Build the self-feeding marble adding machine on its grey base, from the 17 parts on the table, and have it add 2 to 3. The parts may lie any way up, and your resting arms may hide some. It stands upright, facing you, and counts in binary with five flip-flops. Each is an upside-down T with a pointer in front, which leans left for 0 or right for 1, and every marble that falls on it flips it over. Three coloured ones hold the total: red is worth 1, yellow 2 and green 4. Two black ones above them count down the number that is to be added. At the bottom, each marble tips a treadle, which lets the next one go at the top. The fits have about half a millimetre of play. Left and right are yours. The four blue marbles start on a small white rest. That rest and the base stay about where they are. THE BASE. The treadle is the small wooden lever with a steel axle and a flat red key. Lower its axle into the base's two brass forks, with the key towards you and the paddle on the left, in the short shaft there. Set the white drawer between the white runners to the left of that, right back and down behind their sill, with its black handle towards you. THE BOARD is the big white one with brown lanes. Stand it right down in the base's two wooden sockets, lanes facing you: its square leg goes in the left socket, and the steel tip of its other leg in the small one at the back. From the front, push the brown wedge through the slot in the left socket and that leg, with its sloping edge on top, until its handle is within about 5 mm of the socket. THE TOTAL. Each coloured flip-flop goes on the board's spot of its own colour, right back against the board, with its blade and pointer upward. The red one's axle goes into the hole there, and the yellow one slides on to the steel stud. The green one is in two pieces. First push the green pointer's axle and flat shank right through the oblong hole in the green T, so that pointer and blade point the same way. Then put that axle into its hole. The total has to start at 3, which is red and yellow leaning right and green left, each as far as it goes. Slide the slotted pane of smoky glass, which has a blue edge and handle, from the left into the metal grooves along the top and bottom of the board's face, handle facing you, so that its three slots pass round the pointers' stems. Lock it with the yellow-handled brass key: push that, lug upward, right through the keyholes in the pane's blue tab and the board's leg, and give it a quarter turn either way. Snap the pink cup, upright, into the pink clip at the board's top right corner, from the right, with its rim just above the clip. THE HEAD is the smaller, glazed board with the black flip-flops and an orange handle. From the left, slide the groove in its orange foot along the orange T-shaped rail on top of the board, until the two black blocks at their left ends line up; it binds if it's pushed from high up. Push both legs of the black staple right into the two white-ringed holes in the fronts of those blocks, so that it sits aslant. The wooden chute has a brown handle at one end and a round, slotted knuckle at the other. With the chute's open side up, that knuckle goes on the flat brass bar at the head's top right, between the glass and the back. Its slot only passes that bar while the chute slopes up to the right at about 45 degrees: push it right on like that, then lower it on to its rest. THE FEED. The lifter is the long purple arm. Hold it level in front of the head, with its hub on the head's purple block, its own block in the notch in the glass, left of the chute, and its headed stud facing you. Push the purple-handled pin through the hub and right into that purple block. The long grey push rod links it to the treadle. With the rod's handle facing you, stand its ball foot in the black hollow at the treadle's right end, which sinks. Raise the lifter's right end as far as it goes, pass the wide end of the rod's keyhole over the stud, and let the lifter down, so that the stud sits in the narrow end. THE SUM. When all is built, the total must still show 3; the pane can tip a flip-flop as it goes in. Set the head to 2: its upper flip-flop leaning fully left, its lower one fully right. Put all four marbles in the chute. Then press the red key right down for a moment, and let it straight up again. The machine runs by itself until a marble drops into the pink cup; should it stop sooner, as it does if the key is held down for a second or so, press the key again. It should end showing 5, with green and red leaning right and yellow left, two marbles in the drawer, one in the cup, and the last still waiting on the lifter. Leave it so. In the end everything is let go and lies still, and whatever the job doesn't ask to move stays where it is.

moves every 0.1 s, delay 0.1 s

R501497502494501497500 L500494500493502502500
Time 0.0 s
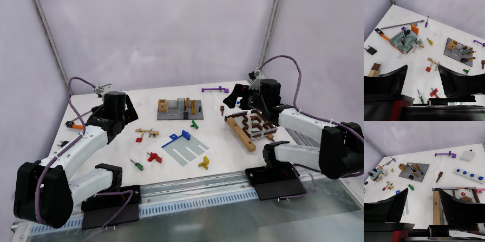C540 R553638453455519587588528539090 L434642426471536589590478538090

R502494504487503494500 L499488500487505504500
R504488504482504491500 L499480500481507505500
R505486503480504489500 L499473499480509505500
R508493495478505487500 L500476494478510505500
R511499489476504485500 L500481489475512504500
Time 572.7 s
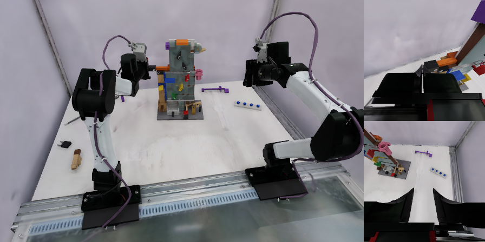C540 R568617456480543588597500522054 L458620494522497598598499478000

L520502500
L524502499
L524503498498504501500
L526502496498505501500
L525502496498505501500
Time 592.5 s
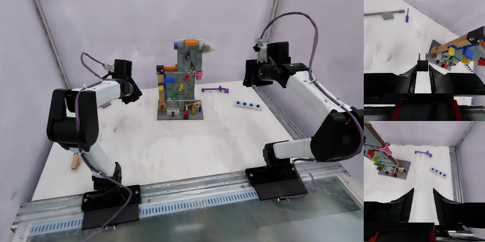C540 R568617456480543588597500522054 L446637457492554584584458535032

L547459524512514491490
L536464520511510492490
L532466518510509493490
L530468515510508493490
L530467516510508493490
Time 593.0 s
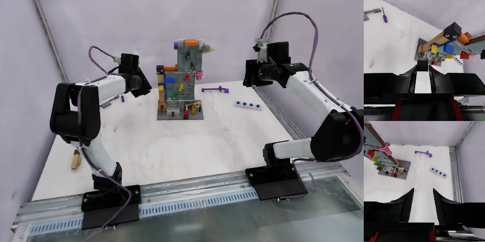C540 R568617456480543588597500522054 L459631463509549587585451519032

L529467515510507493490
L524468514509506494490
L521469512509505494490
L517471511508504495490
L516473510508504495490
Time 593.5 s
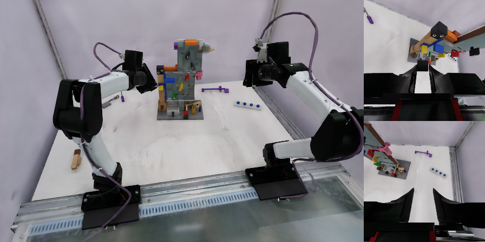C540 R568617456480543588597500522054 L465628465517546587585448511031

L517474510507504496490
L518475509507504496490
L519475509507504496490
L516476508507504497490
L512477507507502497490
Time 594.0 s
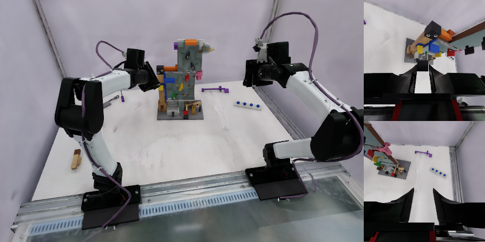C540 R568617456480543588597500522054 L469627466521546586584447507031

L509477507507502497490
L508477507507501497490
L508477507507501497490
L507477507507501497490
L506479506506500497490
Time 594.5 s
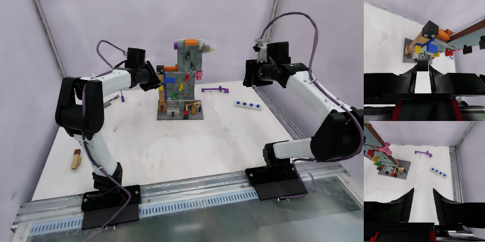C540 R568617456480543588597500522054 L470625467523544587584446505031

L504486504505500498490
L502494502
hold
hold
L499502499
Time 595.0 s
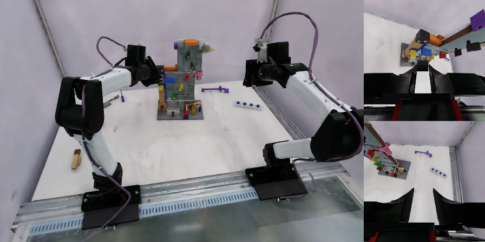C540 R568617456480543588597500522054 L472621468524539589583444502031

L499502499
L499503499
L499503499
L499502499
L499502499
L499502498
L500502498
L500502498
L500502498
L499503499
L499502499
L499502499
L499502499
L499502499
L499502502
L498502505
L498502506499499500490
L497501509
L498501512
L498500513
L499497511
L498493509
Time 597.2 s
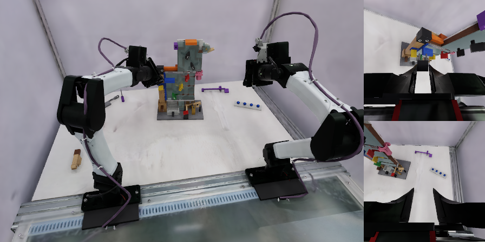C540 R568617456480543588597500522054 L472623469524541588583445503031

L498491508
L498491508
L498491508
L498493506
L499497504
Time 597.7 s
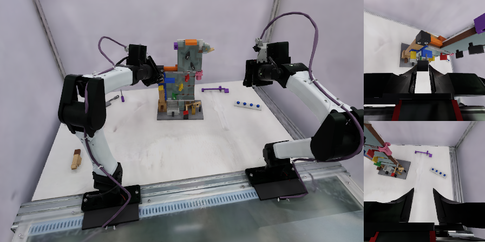C540 R568617456480543588597500522054 L472621471524539589583444503031

L499501501
hold
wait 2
L501500502
L501500504
L501500507
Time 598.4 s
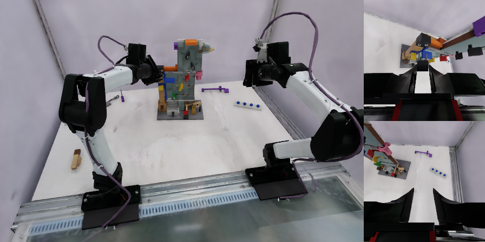C540 R568617456480543588597500522054 L471621472523540589583444503031

L500500508
L500500505
L500499503
hold
L501498500
